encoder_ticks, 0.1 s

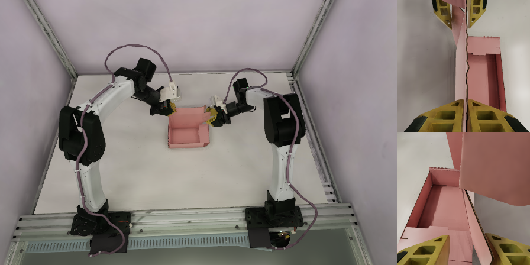R joints 10 123 84 -40 -64 -82, 391 -87 94, -7 90 -44, 99 10 5, 27. L joints -21 114 100 -57 37 61, 380 49 167, 1 -65 -76, -100 -2 0, 1. Camera -179 -23 900, 53 -3 -85, -4 -100 1
2158,3449,3002,1597,1325,1115,27,1809,3347,3181,1397,2471,2745,1

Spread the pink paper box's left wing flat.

2147,3447,3009,1566,1319,1095,28,1809,3347,3181,1397,2471,2745,0
